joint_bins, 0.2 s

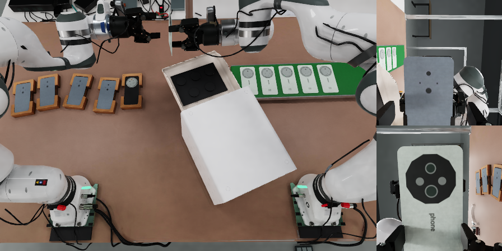R joints 8 25 33 -103 100 129 -42, 511 73 394, -2 100 -4, 0 -4 -100, 73. L joints -2 14 -15 -115 -98 105 41, 557 120 401, 2 -100 1, 0 1 100, 89. Camera -76 3 1047, 35 2 -94, -1 -100 -2

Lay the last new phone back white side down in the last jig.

131 132 128 133 128 130 128 181 128 128 127 129 128 129 128 253
